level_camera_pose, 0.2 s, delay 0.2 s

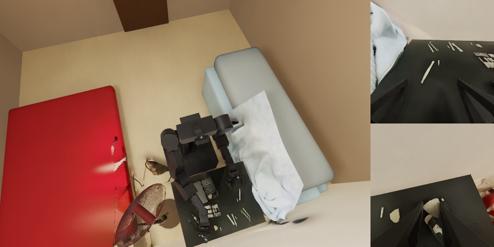R 140 1538 -262, 4 79 -62, -100 2 -4, 33. L 424 1538 73, 27 37 -89, -96 1 -28, 99. Camera 1591, 0 92 38, 100 0 0
R535884184504579438400502496033 L606885268527537411404501472099

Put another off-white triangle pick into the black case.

R537883190509577437401504491030
